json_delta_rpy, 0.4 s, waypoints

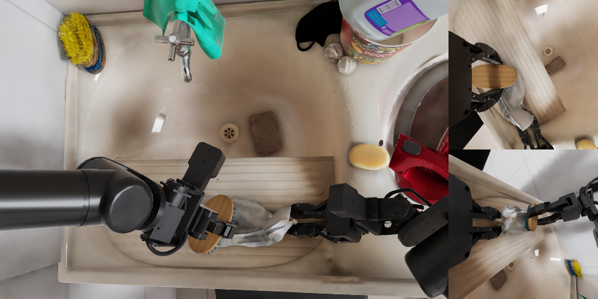R 233 9 -15, -10 84 -53, 94 -8 -32, 13. L 234 158 19, -12 -13 -98, -40 -90 17, 67. Camera 299 -1 850, 10 17 -98, 2 -99 -16

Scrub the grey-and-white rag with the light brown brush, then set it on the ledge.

{"right": {"position": {"x": 0.9, "y": -1.3, "z": -1.9}, "rotation": {"roll": -0.2, "pitch": -0.1, "yaw": -0.1}, "grip": 0.04}, "left": {"position": {"x": -4.5, "y": 22.8, "z": -3.6}, "rotation": {"roll": 0.7, "pitch": 0.4, "yaw": -0.1}, "grip": 0.25}}
